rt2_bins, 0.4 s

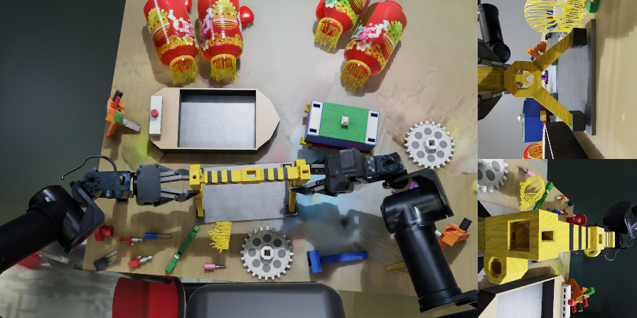R 361 -108 113, -6 91 -42, 100 6 0, 26. L 350 122 124, 5 -96 -28, 100 5 0, 26. Camera 155 20 1162, 24 0 -97, 0 -100 0

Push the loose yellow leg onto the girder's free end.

0 128 128 128 128 128 128 255 128 122 128 128 128 128 255
